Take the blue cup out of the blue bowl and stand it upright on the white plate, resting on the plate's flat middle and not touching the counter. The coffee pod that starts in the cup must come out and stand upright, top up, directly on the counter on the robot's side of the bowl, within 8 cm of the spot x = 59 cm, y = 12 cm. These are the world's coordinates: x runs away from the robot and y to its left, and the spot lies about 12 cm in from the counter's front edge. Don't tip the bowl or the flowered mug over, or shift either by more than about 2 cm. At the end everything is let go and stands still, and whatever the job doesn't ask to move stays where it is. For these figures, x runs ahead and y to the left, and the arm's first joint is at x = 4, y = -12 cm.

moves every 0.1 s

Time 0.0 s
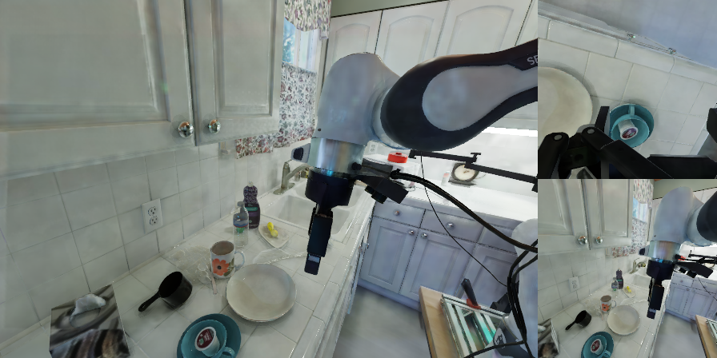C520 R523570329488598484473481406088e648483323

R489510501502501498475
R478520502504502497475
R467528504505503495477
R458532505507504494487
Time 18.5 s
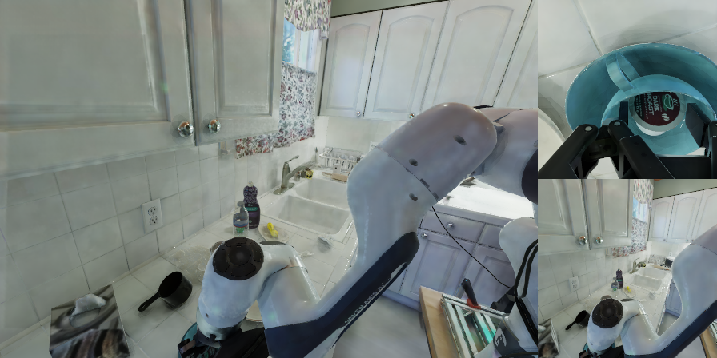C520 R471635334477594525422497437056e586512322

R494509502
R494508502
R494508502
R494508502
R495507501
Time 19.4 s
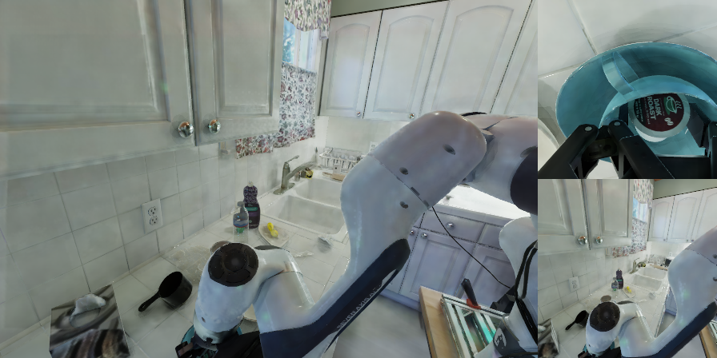C520 R470638335477594526422498437056e584514322

R500497499
R501497499
R501497499
R501498499
R502498499
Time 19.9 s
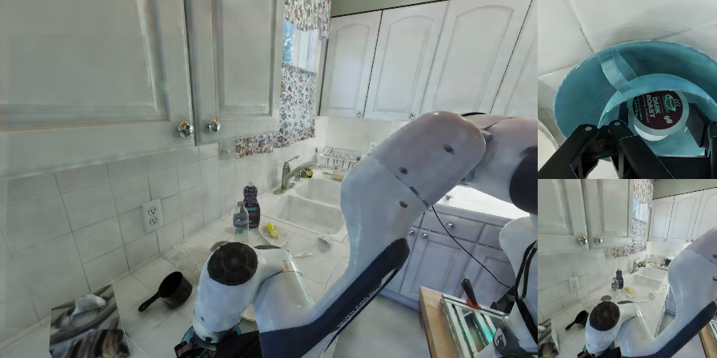C520 R469638335477594525422497438056e584515322

R502498500
R502498500
R503497501
R504495501
R505496500
R506497499
R507499498
R508500498
R508500498
R508500499
R508500499
R508499499
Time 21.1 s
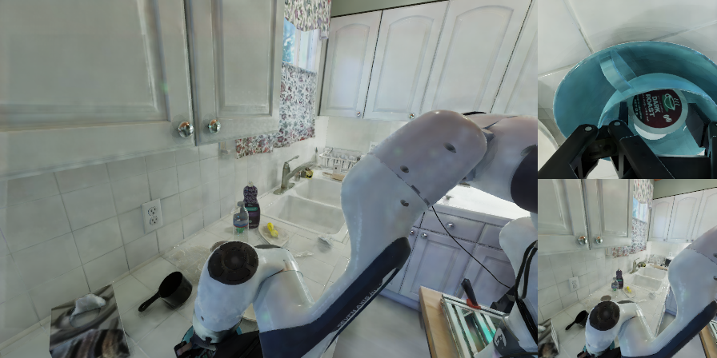C520 R469637334477594525422497438056e584514323

R507499499
R505498499
R503499499
hold
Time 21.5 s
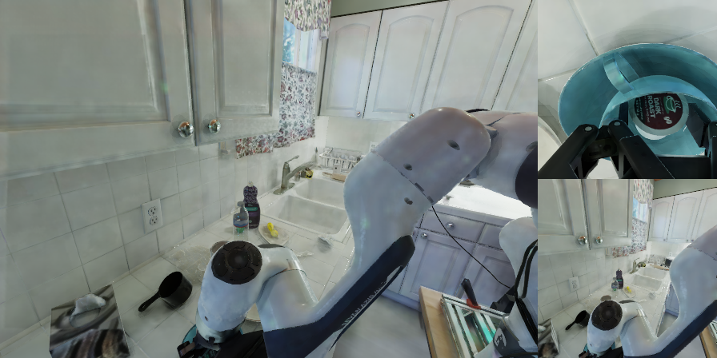C520 R471637334477594525422497438056e585513322

hold
hold
hold
hold
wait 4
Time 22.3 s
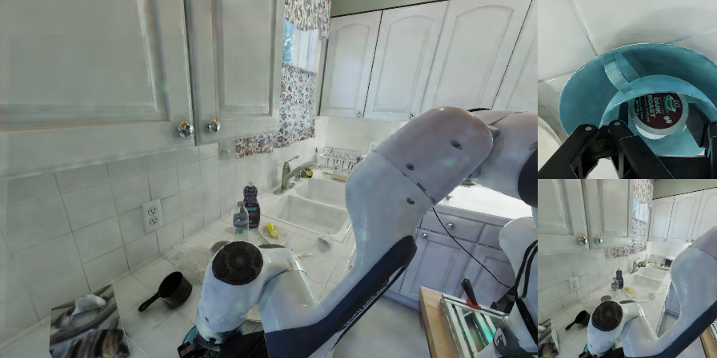C520 R471637334477594525422497438056e585513322

hold
R499501501500500500460
R499501501500500500460
R499501500500500500460
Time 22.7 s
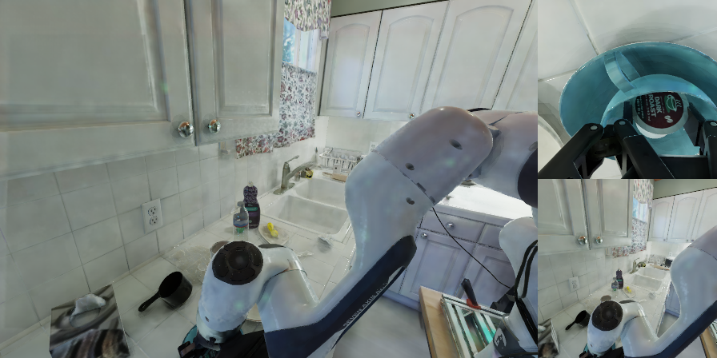C520 R471637334477594525422497438050e585513322

R499501500500500500460
R499501500500500500460
R499501500500500500460
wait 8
R499497500
R498493501
R498484501
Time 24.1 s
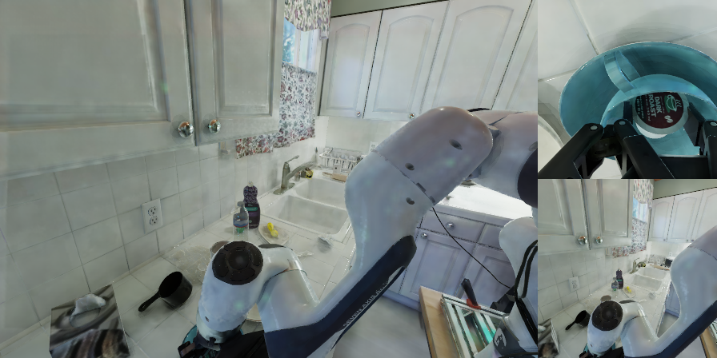C520 R471637334477594525422497438050e585513322

R498476501
R500465502
R503456502
R510449503
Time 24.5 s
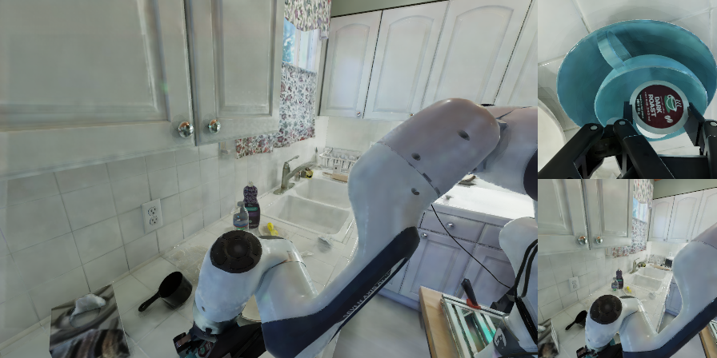C520 R469630335475593526422496438050e587511322

R515446503
R516459501
R517474499498499497490
R517488497498499497490
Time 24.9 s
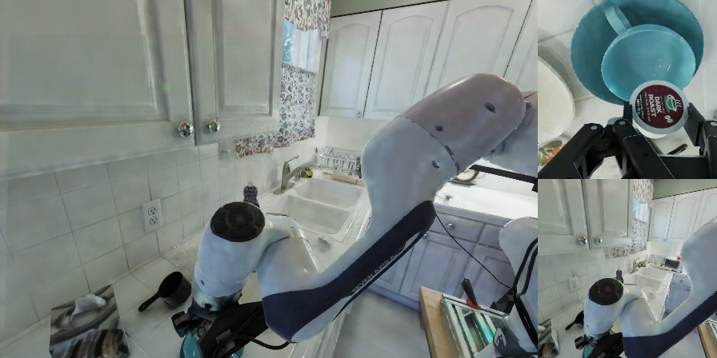C520 R469619336474593527421496438050e591506323

R516496496498499496490
R515497496498499496490
R513495496498499497490
R511494496498499498490
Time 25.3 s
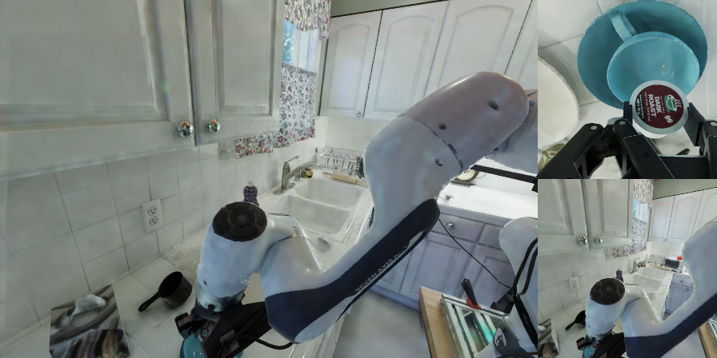C520 R471619335475593526422497438050e592505323

R508494498
R506496500
R503499501
hold
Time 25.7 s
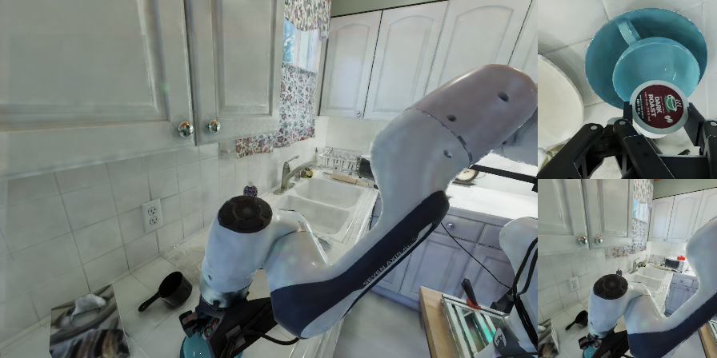C520 R473618335476594525422497437050e594503323

R499502501
R497502500
R497501500
R497501500
R497501500
R497501500
R497501500
R497501500
R505500501494503497490
R514498502487505494490
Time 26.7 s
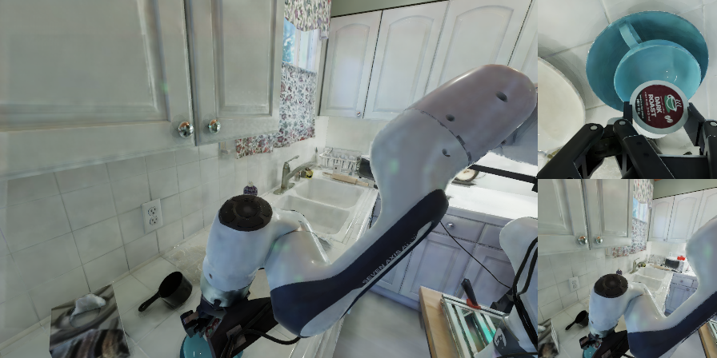C520 R474618335478595522421496439050e595503324

R522497505482507491490
R527493507480507489490
R530491507480508489490
R531491504480508489490
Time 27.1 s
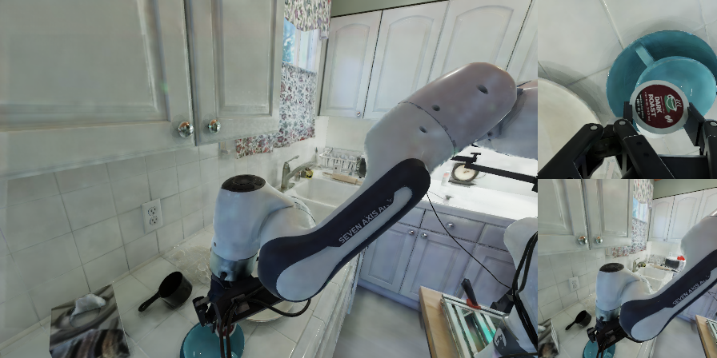C520 R481619337489599504416492447050e596502330

R532493502480508489490
R533495501479507489490
R533497502479507489490
R532498503479508489490
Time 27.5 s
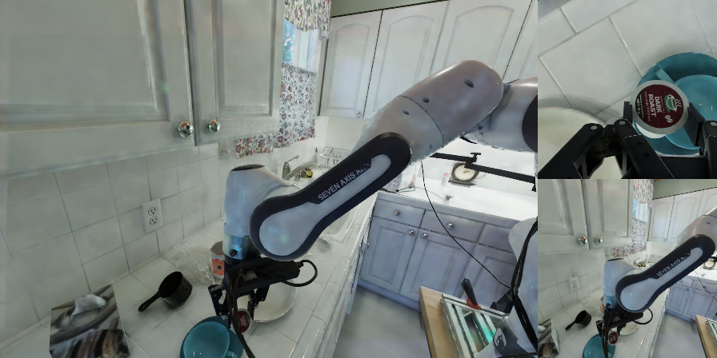C520 R490618338499598482411491456050e598501335

R532499503479508489490
R531500503479508489490
R530502502479508489490
R528504503479508489490
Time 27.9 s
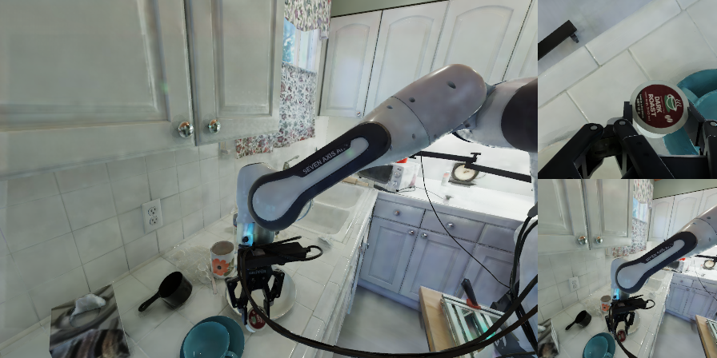C520 R498618339506593464407491464050e599501340

R526510502479508488490
R523515502479508488490
R518521502479509488490
R512523502480508489490
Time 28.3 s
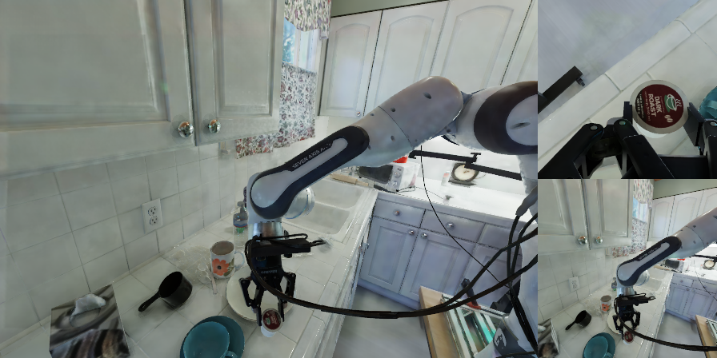C520 R508622339511581442403495474050e598504347

R505519502484506491490
R500518501489504493490
R497515500492503495490
R496513499494502495490
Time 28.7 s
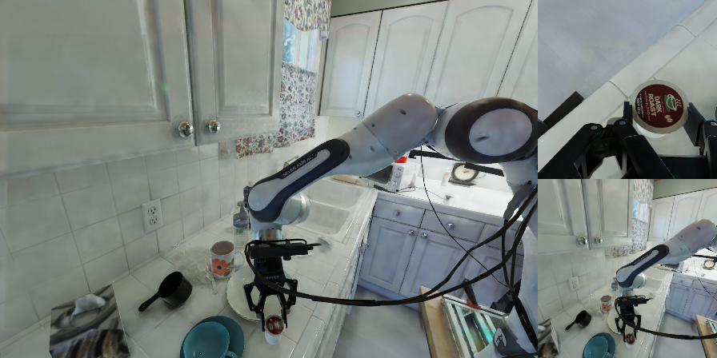C520 R509627340513572432402498479050e594509352

R497512500495502496490
R498512501496502496490
R498512502496502496490
R499511502496502496490
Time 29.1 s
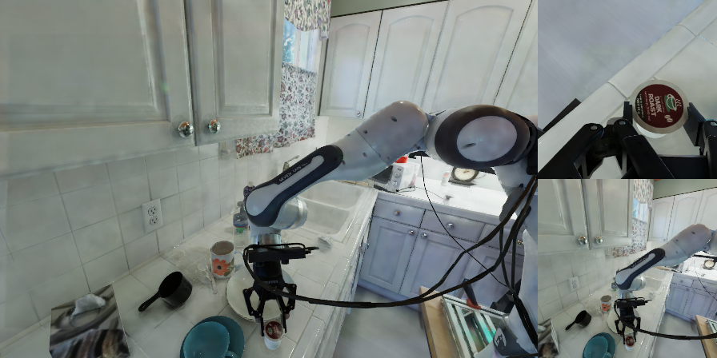C520 R509630339513570429402499480050e592512353

R499510502496502496490
R499507503497501497490
R499504503498501498490
R498502502
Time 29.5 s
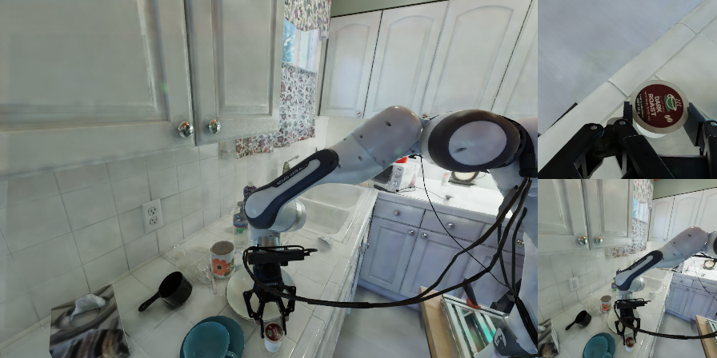C520 R509632339513568428402499481050e591514355

R499501502
R499501502
R499502502
R499502502
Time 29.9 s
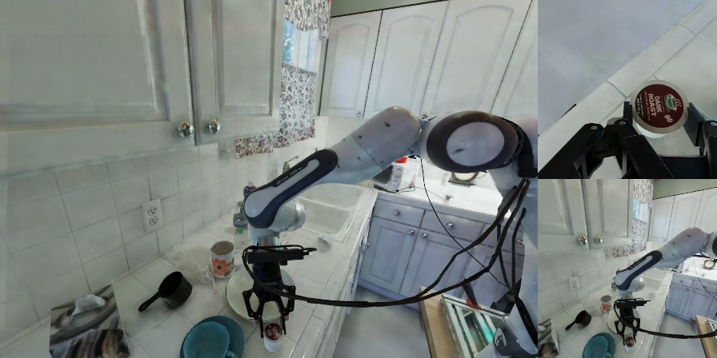C520 R509632339513567427402499481050e591514355

R500502501
hold
hold
hold
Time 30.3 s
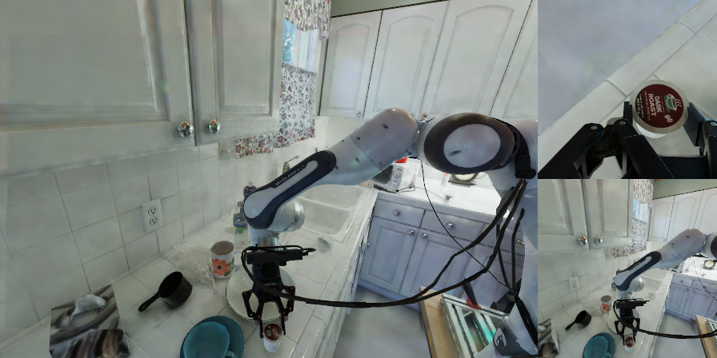C520 R509632340514567427402500482050e590515355

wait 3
R501504500
R501508500
R501510500
R501512500
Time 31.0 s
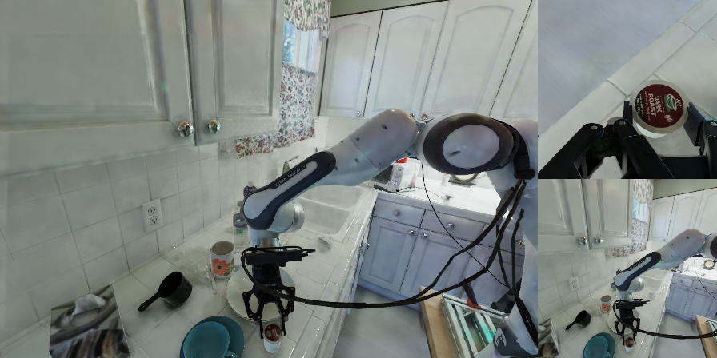C520 R509633339514566427402501482050e590515356

R500513501
R499513501
R498513502
R497512503
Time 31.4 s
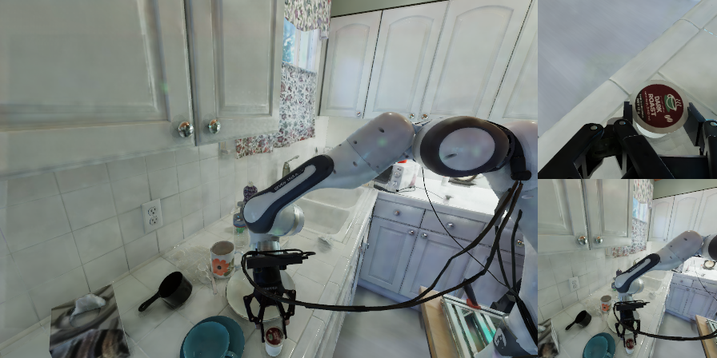C520 R510635339515566426402502482050e589517356

R496510503
R496508503
R497507503
R497506503
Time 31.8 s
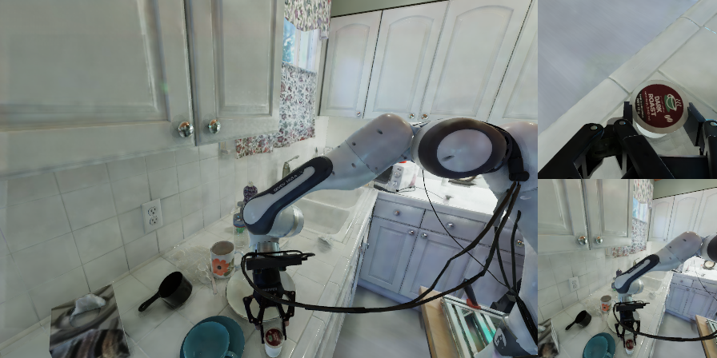C520 R509636339515566426402502482050e589517356

R497506503
R498506502
R499504501
R500503500
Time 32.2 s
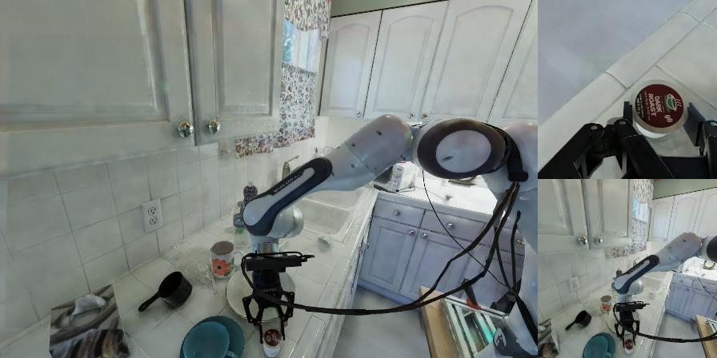C520 R509638340514567427402501482050e588518356

hold
hold
hold
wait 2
R501500501500500499519
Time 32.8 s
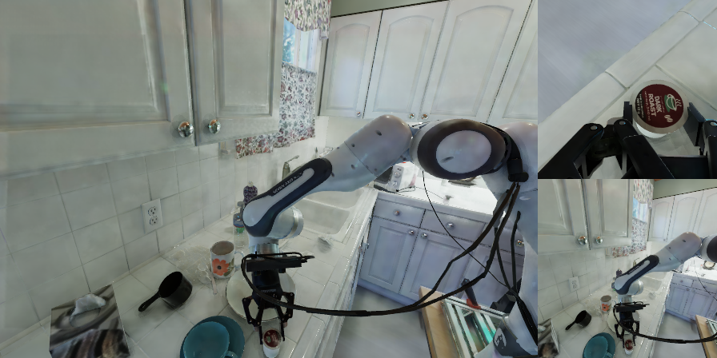C520 R508638339514567427402500482050e588518356

R501499501500500499519
R501498501500500499519
R501497500500500499513
R500488502
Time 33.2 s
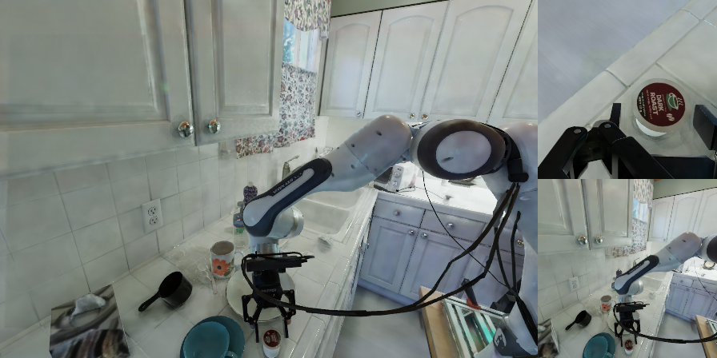C520 R508638340514567427402501482069e588518356

R500479504
R500466506
R501454507
R496456504506499503500
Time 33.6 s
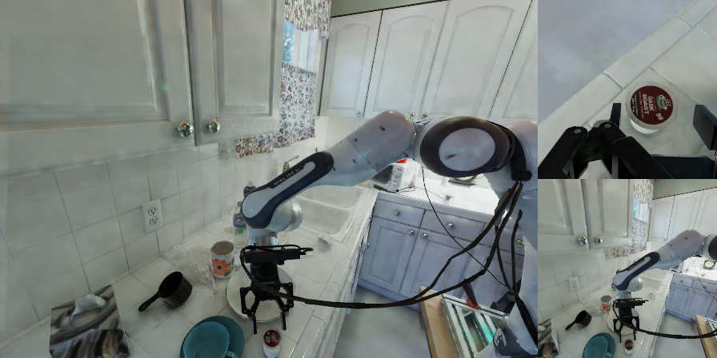C520 R507632342513568428402499482069e590516355

R490463501513499508500
R486473498518499511487
R485482494522499513487
R486488492523499514460
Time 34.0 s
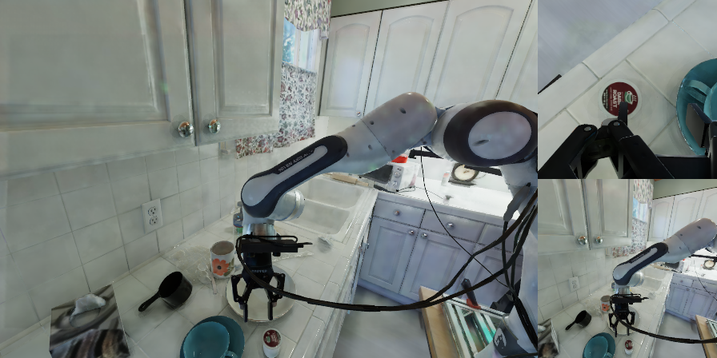C520 R498625343504580440403489479056e593509350

R488492493523499514464
R489495495523500514465
R489497497522500514473
R490500498521500514482
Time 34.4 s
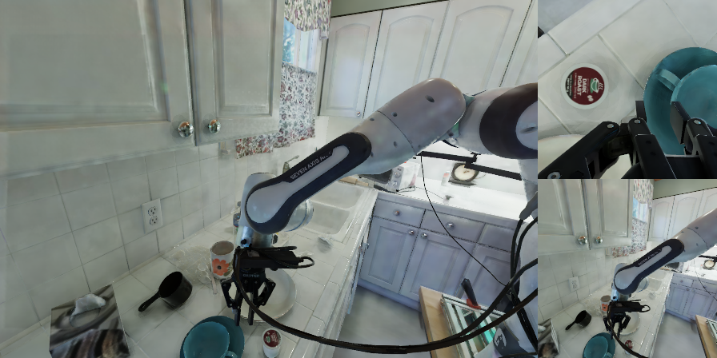C520 R490624341491591459406478473025e596504342

R493501499519500512492
R497502500516501510500
R500501500513501507500
R502501501510501505500
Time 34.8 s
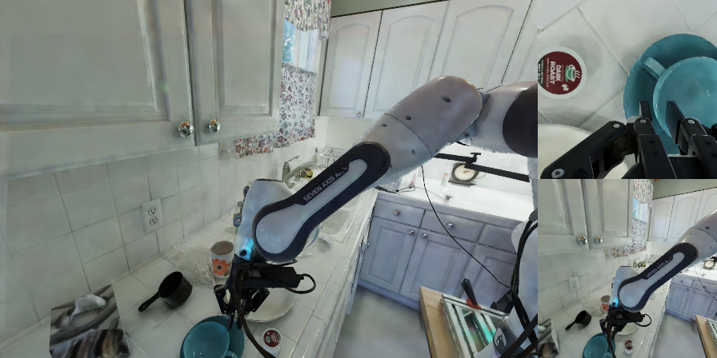C520 R485626340481594473409472468021e597502338

R502500501508501504500
R502500501507502504500
R502500501507502504500
R501501500506502504500
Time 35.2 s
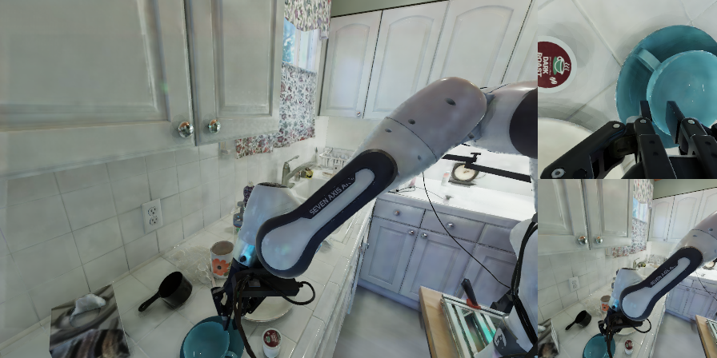C520 R482626341475595481411470466021e596502336

R503500499505502502500
R506500499503502501500
R507500500
R508500501
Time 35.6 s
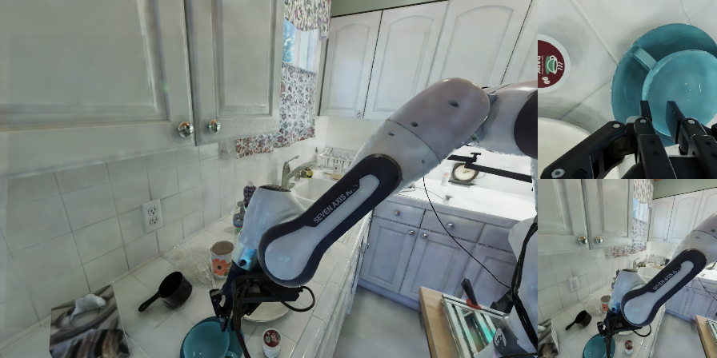C520 R481627340473595483412469465021e596502335

R508499501
R508499500
R508499500
R506498499
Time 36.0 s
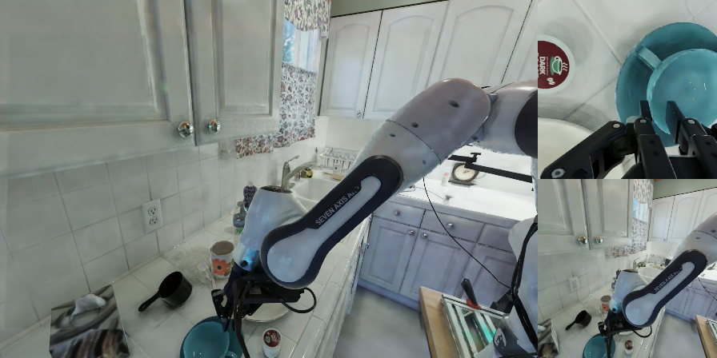C520 R483627341473595484411470466021e597502335

R505497499
R502497499
R501498499
hold
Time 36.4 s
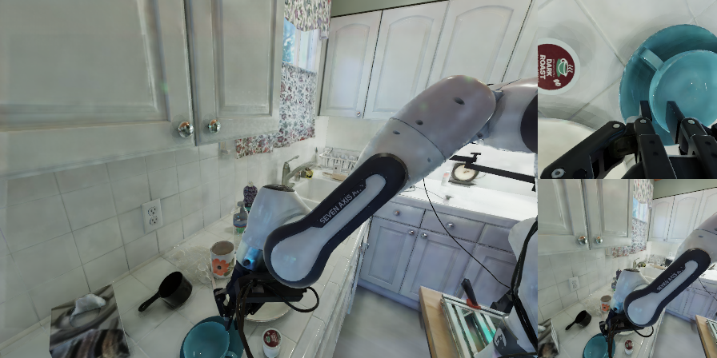C520 R484626341473595485411470466021e598501335

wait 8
R495507500
R492512499
R490517498
R489520498
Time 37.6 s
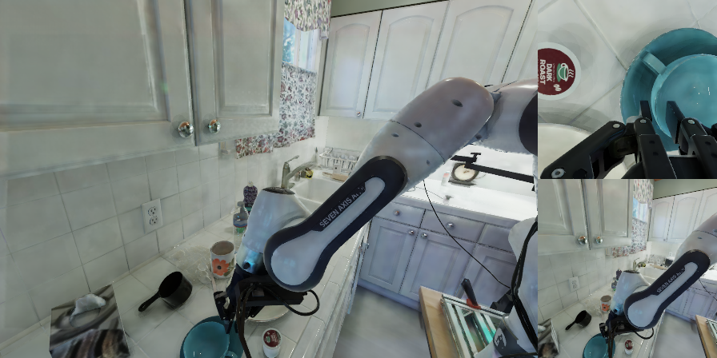C520 R484628340474595484411470466021e597502335

R488518499
R488516499
R488513500
R488512499
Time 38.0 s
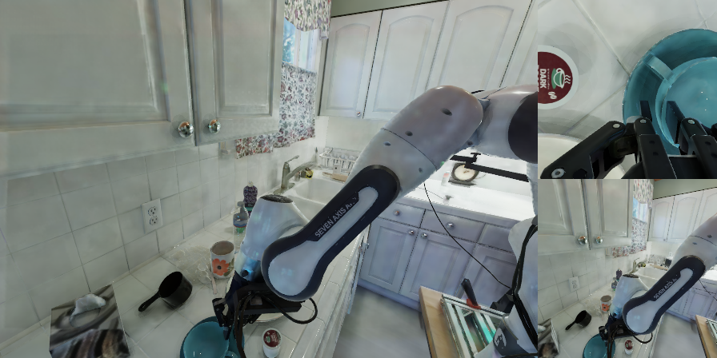C520 R483632339474595485411470466021e594504335

R489512499
R490513499
R490511500
R491508500
